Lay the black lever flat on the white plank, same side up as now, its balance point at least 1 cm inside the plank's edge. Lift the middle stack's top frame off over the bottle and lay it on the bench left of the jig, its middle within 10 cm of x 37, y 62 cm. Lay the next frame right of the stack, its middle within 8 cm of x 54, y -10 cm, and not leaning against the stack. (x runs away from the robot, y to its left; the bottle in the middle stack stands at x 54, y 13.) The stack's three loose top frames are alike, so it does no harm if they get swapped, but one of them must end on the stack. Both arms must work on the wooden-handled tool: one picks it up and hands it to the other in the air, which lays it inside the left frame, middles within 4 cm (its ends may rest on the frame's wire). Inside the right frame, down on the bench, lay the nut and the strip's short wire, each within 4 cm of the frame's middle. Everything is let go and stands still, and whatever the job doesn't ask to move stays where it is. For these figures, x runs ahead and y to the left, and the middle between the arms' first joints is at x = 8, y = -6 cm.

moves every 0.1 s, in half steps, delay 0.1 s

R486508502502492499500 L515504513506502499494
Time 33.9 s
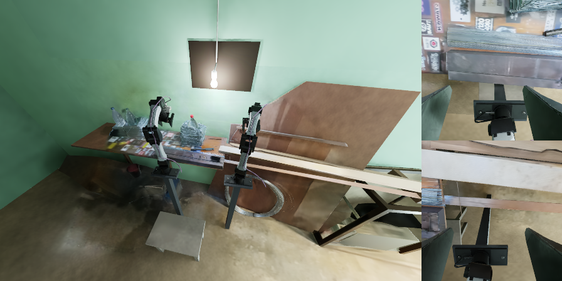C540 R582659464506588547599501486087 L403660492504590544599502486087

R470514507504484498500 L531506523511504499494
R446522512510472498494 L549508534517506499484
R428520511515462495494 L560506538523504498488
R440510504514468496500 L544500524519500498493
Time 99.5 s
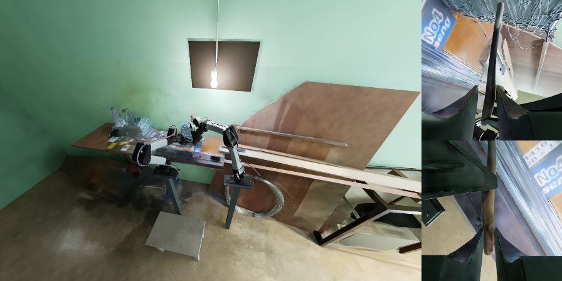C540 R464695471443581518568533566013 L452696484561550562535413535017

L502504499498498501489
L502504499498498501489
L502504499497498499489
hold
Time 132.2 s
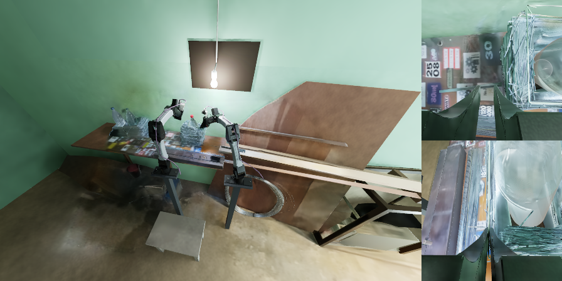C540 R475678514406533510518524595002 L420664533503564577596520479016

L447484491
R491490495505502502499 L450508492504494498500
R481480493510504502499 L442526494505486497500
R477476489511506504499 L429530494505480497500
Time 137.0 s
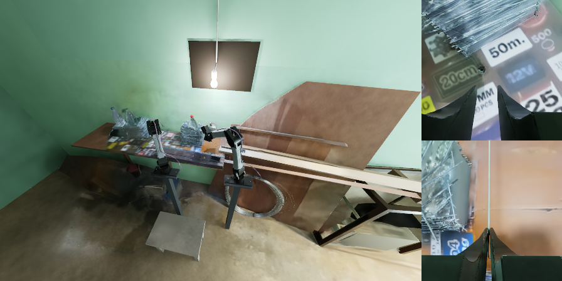C540 R495710502504557582595524480002 L335723544432546557565502576024

R489532514506512504499 L486510507
R492526511505510502499 L486510507
R493522508505508502499 L487508506
R494518507506506499499 L487506506
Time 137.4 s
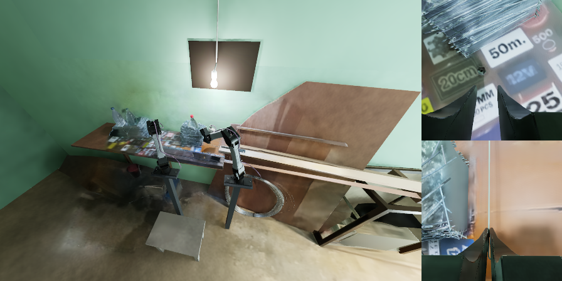C540 R493717504506556582593526475002 L334724544432546557565502576024

R495516504506504499499 L488506503
R498516501505504497499 L488506503
R499520498503504496499 L492506502
R503526496502504495499 L495504503
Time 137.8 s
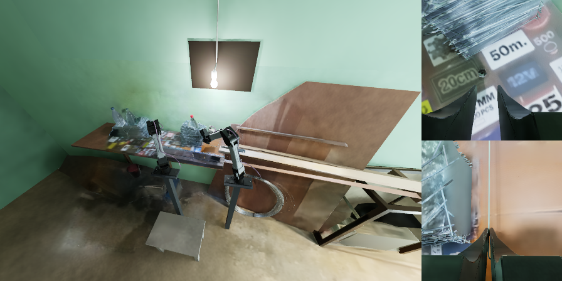C540 R492718506505555584593529475002 L333724544432546557564502577024

R503526496502504495499
R505520496502504495499
R506514493500504496499
R506510493
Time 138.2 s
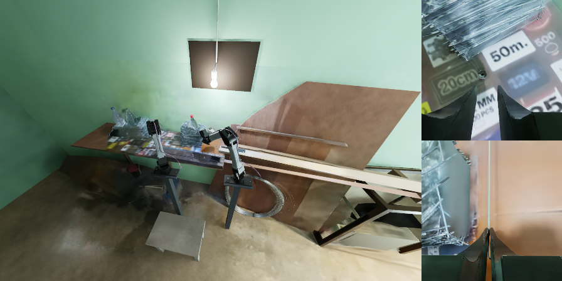C540 R491721506505555583593528475002 L333724545431546557564501577024

R506510493
R506510493
R506510493
R506510493
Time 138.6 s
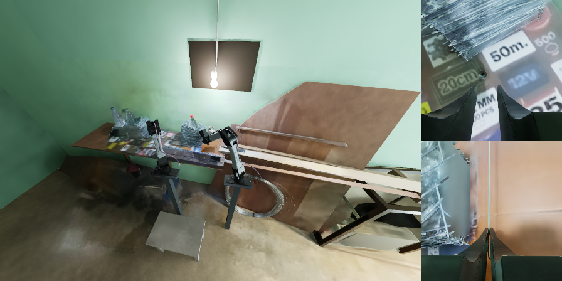C540 R491721506506555584593528475002 L333724545431546557564501577024

R506510495
R505508497
R504504498
hold
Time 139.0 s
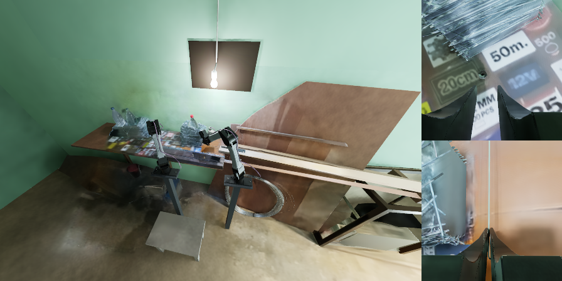C540 R492722505508555583593527474002 L333724545431546557564501577024

hold
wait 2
R498514501 L495504503500492500500
R498532501 L488508503500484500500
R501548497 L479516503500470500505
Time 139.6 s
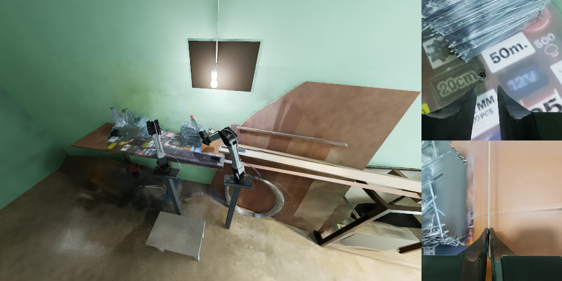C540 R492723506507554584592528474002 L332724546431545556564501577024

R504556494 L475524503500456500505
R503548496 L472524502500450500500
R501538497 L475522503503448501500
R500532496 L486514502504458503500
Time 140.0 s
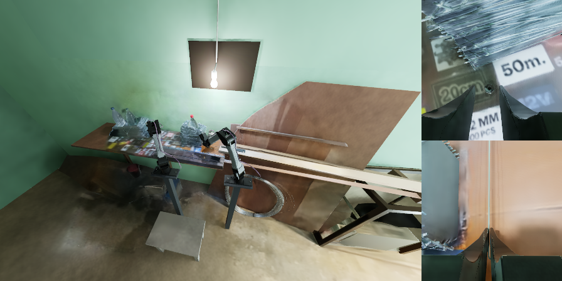C540 R492730506508552585592528474002 L325730547421547538545503589029

R501526493 L493512499506468504500
R501518493495498498514 L500514496504478503500
R499516494496498500511 L506518495501486502500
R499514494496498500508 L511520495499492503500
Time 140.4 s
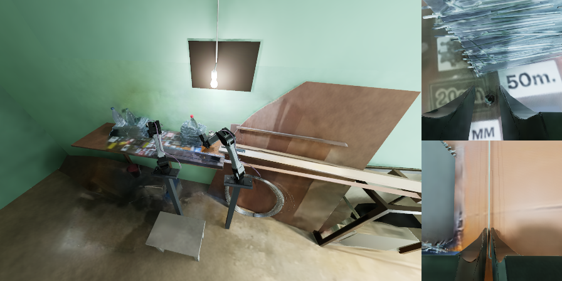C540 R492732506509553584592527473013 L323732547416546529534501594029

R498510496 L513522499
R501484488 L514516498
R505462482 L516516497
R515436471 L516516497
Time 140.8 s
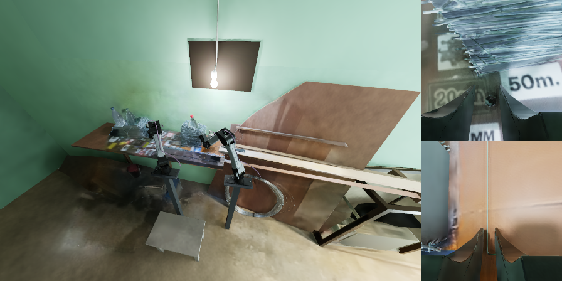C540 R493733504510555583593525473013 L322732547415545529532501595029

R522408466505498506500 L516516497
R521398468509498509500 L516516497
R524396467509498509500 L516516497
R531406461505498506500 L514516498
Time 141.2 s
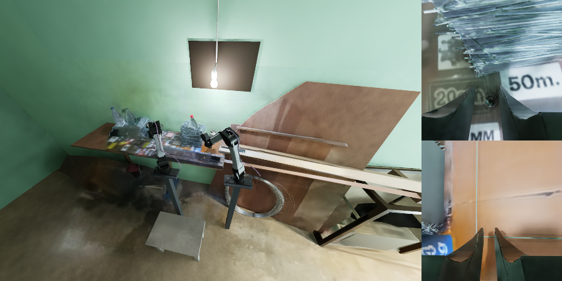C540 R498725498510556582593524473013 L322732547415544528532501595029

R533410458505498506500 L512514497
R520426473506498508500 L509514496
R525432468503496507500 L507514497
R536440459497496504500 L507514497
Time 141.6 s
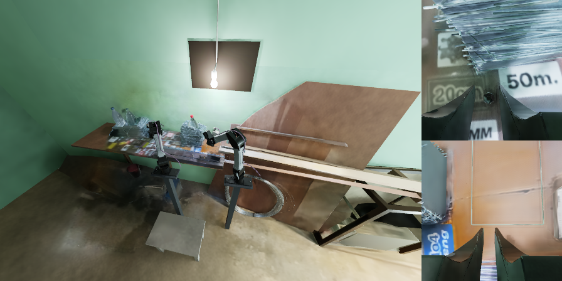C540 R504715492510556583593524473013 L323732547414543527531501595029

R548434451495494503500 L506514495
R531436472501496506500 L505514496
R540450472494494505500 L505512497496502497471
R556470463482490500500 L505512497496502497471
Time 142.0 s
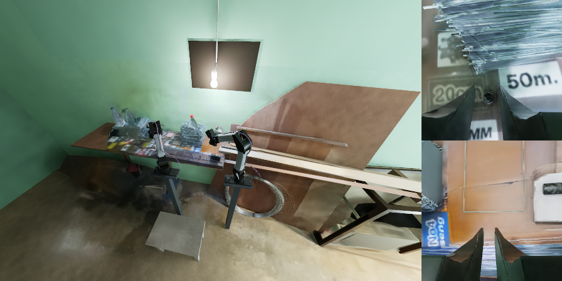C540 R510707484508560580594523474013 L324732547414543528531500595013

R566472456479488499500 L501512493496502497488
R562472458478484501500 L498512492496500497490
R563480455473480499500 L498512490496500497490
R549488464476482500500 L498512490496500497490
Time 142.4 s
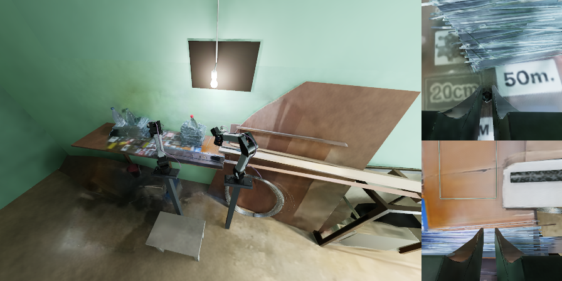C540 R521706477508570571595516473013 L324732547414543528531500595011

R547490463474478501500 L498512490
R551490458471478500500 L498512490
R544484466478480501500 L498512490
R541476470481478502500 L499500489
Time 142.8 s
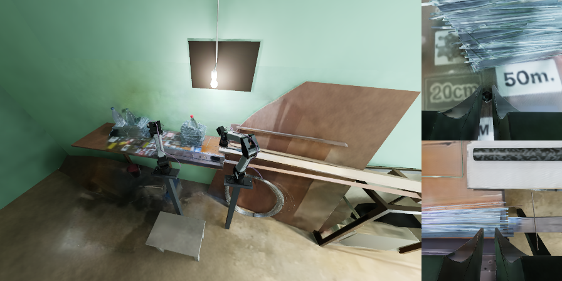C540 R533708469508583555597507475013 L324732547414543528531500595011

R548476466478476501500 L501488488
R542472476484478503500 L500482491
R538476482485476505500 L505470491
R543482480484476503500 L506458493
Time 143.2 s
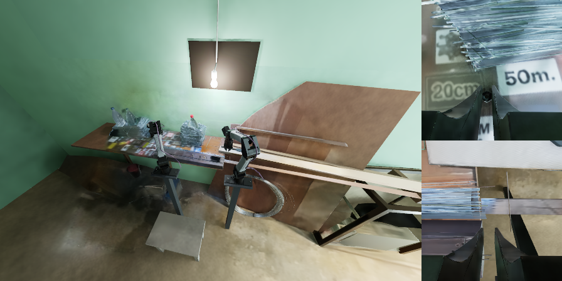C540 R542710461507592539598501480013 L325732547415544527531501595011

R543484482486478502500 L504452494
R524508495495480504500 L509442496
R509526505500484504500 L512434497506502504490
R504542500499488503500 L512430497508500503490
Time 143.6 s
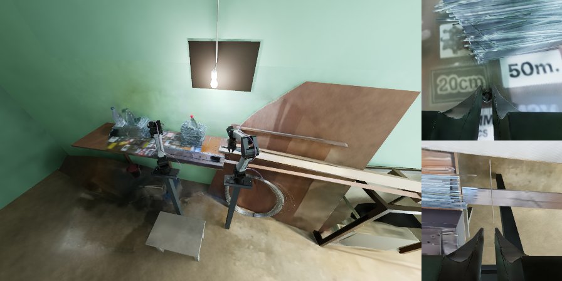C540 R549712458505595532599499487013 L327732545416548526532505595011

R507546490495492503500 L509426500509500505490
R506534493497494504500 L504422503511498506490
R503526496499494503500 L499418503514498507490
R500520500500494504500 L497414504516496506490
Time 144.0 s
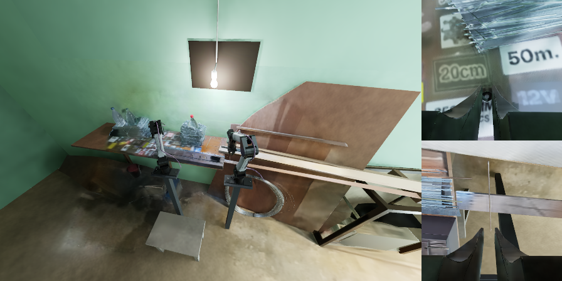C540 R550719457504595530599499489013 L330732544417549526534508594011

R500518500 L495410504517496508490
R500516500 L494406505519496507490
R501514502 L494406505519496509490
R501512502 L494404505519494509490
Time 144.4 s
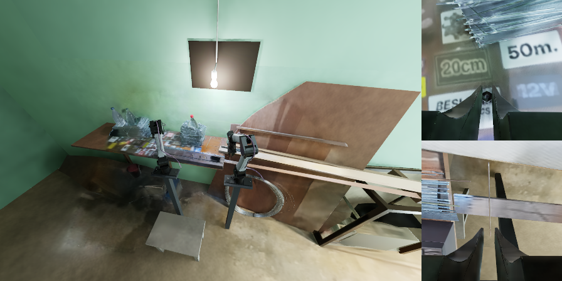C540 R550723457504595530600499490013 L332732543417550526534508594011

R501512502 L494406505518494509490
R500508500 L492410506517494508490
L486412504518494509490
L483412506518494509490
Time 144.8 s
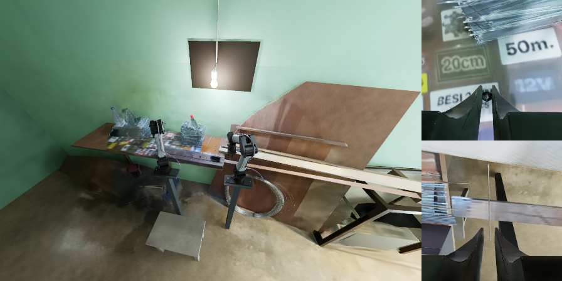C540 R550726457504596529600499490013 L334730543418551526535509593011

R500496504 L481412507519494509490
R500496504 L481412507519494509490
R499496503 L481412507519494509490
R499496503 L483422506518494509490
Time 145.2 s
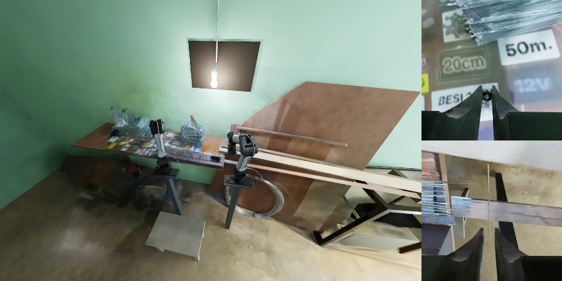C540 R550726457503596529600500491013 L333728543418550527535507593011

R499496503 L486444504512494507490
R499496503 L491474500506496504490
R499496503 L494492501
R499496503 L496496502
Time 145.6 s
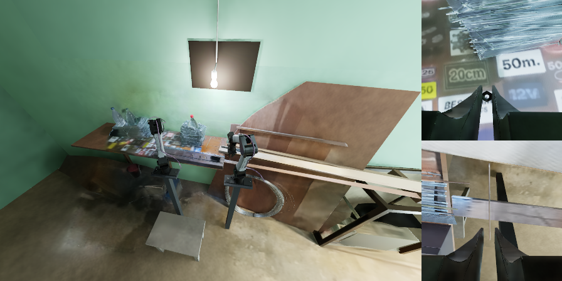C540 R550726457502596529600501492013 L332720544415546528533503594011

R501496502 L497496504
R499496503 L499498503
R499496503 L499496503
R499496503 L499496503
R499496503 L499496503
R499496503 L499496503
L499498503
L499498503
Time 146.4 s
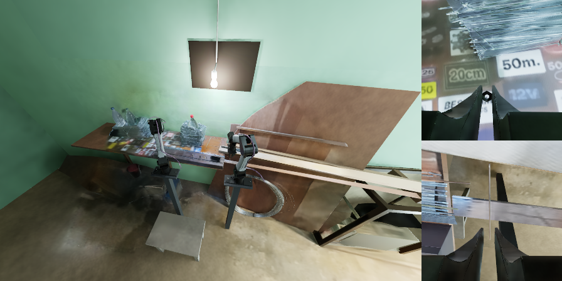C540 R550725457502595530600501492013 L332720544415545528533502595011

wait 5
R501516502 L516496488497508499490
R501534502 L531492477496514497490
R502548495497500499504 L556490459492524493490
R505560478490500498500 L571492449488534493490
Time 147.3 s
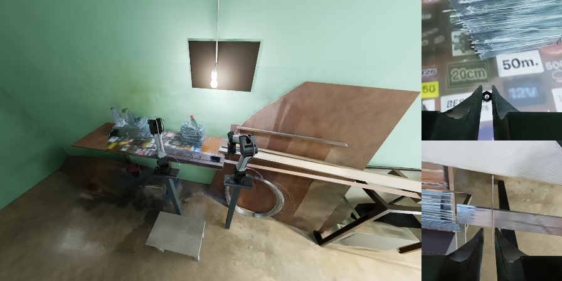C540 R550726460501594535600502492013 L334717542416545530534500594011

R506560475488500497500 L576498451487538491490
R504548476488500497500 L584504454484542490490
R505540478489500496500 L586510453484542490490
R506534480490500498500 L586512453482542491490
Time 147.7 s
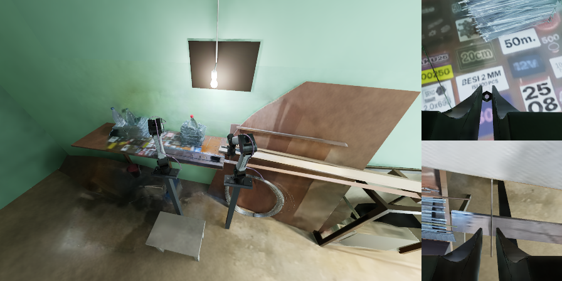C540 R550732460501594534600502492016 L343712534423549541547500588011

R506534480490500498500 L588510452482542491490
R506536480490500498500 L589512450482544491490
R505534478490500498500 L586514449482544491490
R505534478490500498500 L587516446482544491490
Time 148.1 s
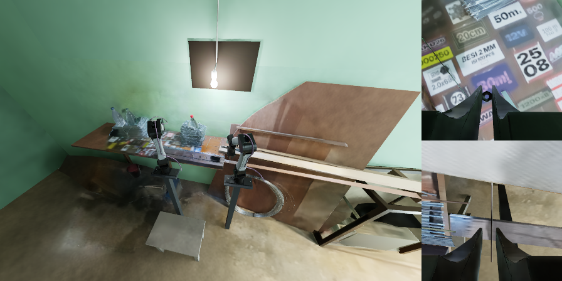C540 R550734460501594534600502492016 L356708526434553553563501577011

R505534478490500498500 L589518445482544491490
R505534478490500498500 L590520447482544491490
R505530478489500496500 L591520449482542491490
R505526478490500498500 L594522450483542492490
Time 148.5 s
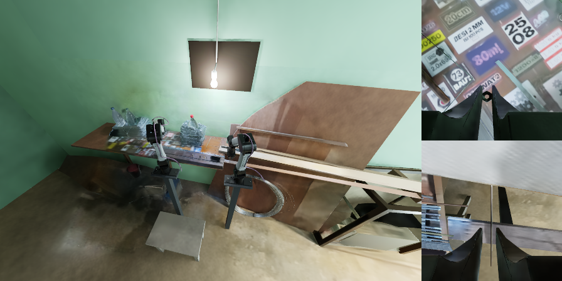C540 R550736460501594534600502492016 L366705519445557561575501567011

R506524480490500498500 L598522450483542492490
R506522480490500498500 L571526463484532494490
R506522480490500498500 L572528464485532496490
R506522480490500498500 L578532459485532496490
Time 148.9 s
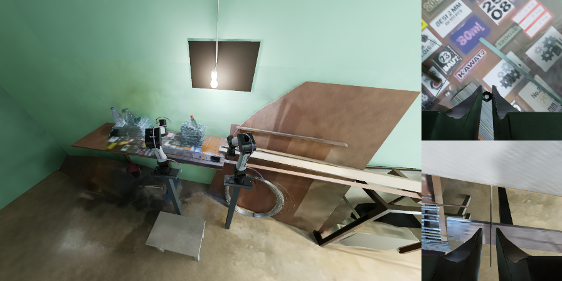C540 R550736460501594534600502492016 L378702514457560567584500554011

R503518483492500497500 L594532452485536496490
R502510490 L570528465488528497490
R501508493 L570530465487526500490
R504508494 L577536462485528500490
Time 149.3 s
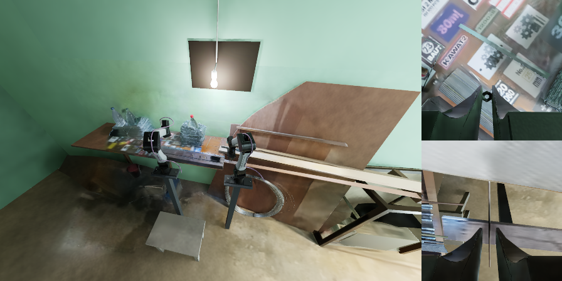C540 R550738458501595531600501492016 L389701509467561572591499542011

R504508494 L591536458485530500490
R503508492 L562532467487522500490
R503508492 L560534468489518501490
R503508492 L569536463487518501490
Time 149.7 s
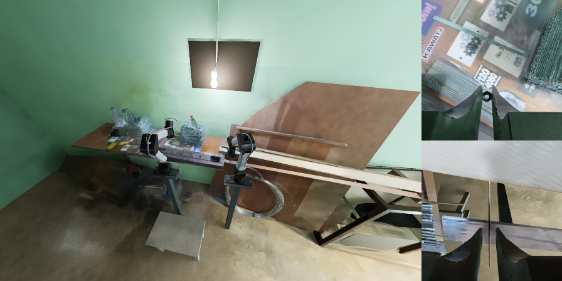C540 R550738458501595531600501492016 L402701506477562575596500529011

R503508492 L584536458487522501490
R503508492 L555534466489514501490
R503508492497500499484 L553534467489514501490
R503508492497500499484 L562534462488516503490
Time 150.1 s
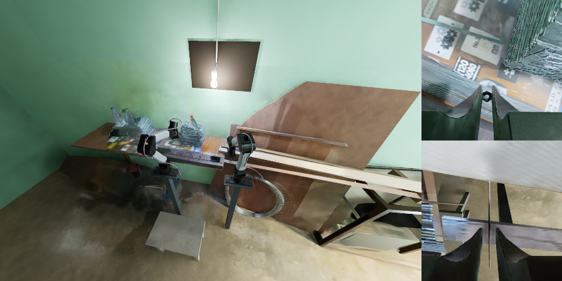C540 R550738458502595532600501492011 L414700503486563577598499518011

R501508493497500499495 L578534459488522503490
R500506491 L554532468488514503490
R498506492 L553528471491512504490
R498506492 L561526469491514504490
